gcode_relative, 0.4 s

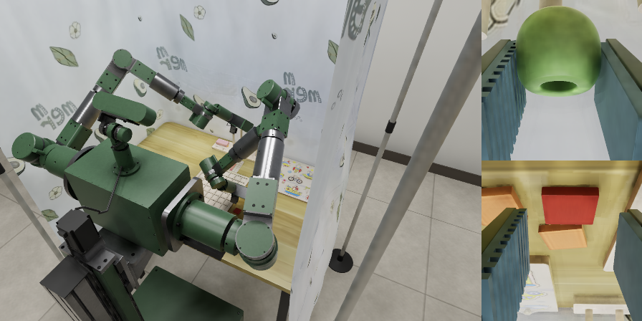R 398 -140 39, 65 -3 -76, 3 100 -1, 32. L 638 -29 174, 69 -19 -70, 26 97 0, 26. Camera -395 -529 997, 66 34 -67, 46 -89 0

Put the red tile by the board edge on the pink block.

T1 G91 G1 X-0.4 Y1.0 Z-0.7 A0.1 B0.1 C-0.1 S31.9
T2 G91 G1 X1.7 Y-1.5 Z-4.9 A0.0 B0.0 C0.0 S14.2
